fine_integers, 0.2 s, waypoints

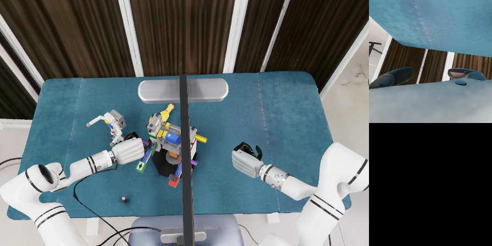R 393 -251 257, 72 -34 -60, 24 94 -24, 50, tips -12 92 128, -26 131 150, -24 69 86, -40 74 74, -55 78 62. L 467 164 211, 74 -4 -67, 0 -100 6, 99, tips -10 68 142, 0 157 149, 10 72 83, 28 75 80, 45 79 71. Camera -43 0 1238, 49 -2 -87, -6 -100 -1
39345,-25105,25749,1558,22430,-4039,5030,-1159,9156,12849,-2572,13142,15007,-2385,6877,8593,-3953,7443,7354,-5537,7760,6210,46701,16433,21072,28263,363,12437,9881,-1001,6800,14208,44,15652,14939,1019,7242,8329,2838,7526,7985,4501,7933,7068

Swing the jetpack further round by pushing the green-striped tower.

39349,-25102,25751,1558,22419,-4033,5475,-1143,9227,12770,-2573,13089,15002,-2385,6878,8592,-3953,7443,7353,-5537,7761,6209,48139,15994,20824,28239,325,12521,10600,-1003,6885,14175,44,15653,14939,1019,7242,8328,2838,7526,7984,4501,7933,7068
